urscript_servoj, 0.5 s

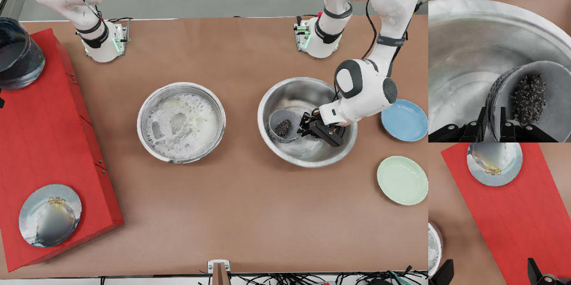R joints 1 2 -3 -82 -1 85 -1, 557 -547 506, 2 -2 -100, -1 -100 2, 88. L joints -7 9 -6 -135 -37 143 49, 491 348 110, -2 -40 -92, -52 -78 35, 20. Camera 850 1 1046, -33 0 -95, 2 100 -1
servoj([0.0089, 0.0272, -0.0513, -1.4372, -0.0107, 1.4826, -0.0221]) # right
rq_move(0) # right
servoj([-0.1291, 0.1629, -0.1083, -2.3602, -0.6525, 2.4958, 0.8475]) # left
rq_move(198) # left

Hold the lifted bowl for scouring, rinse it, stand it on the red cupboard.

servoj([-0.1366, 0.2317, -0.1070, -2.2349, -0.5029, 2.3893, 0.9667]) # left
